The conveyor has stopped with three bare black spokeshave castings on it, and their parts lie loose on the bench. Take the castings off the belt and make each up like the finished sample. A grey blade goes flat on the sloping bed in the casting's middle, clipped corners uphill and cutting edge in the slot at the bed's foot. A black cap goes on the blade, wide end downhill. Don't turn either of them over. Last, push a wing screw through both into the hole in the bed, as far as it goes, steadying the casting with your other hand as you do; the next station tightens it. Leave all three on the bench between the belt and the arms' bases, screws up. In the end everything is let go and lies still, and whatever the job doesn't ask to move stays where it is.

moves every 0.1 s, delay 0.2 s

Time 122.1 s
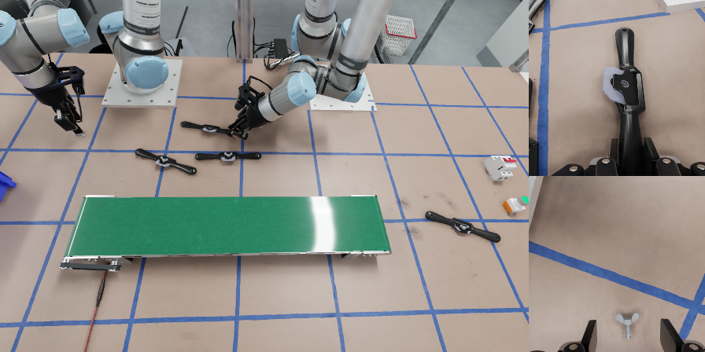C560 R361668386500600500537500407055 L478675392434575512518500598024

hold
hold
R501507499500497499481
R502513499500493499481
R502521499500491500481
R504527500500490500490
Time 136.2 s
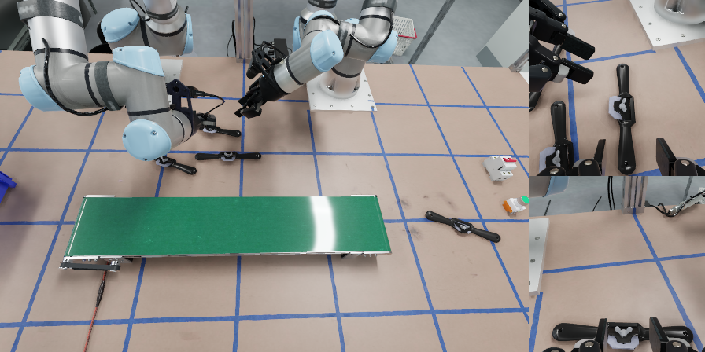C560 R460647384514561578599498484038 L487646390434575512518500598045

done
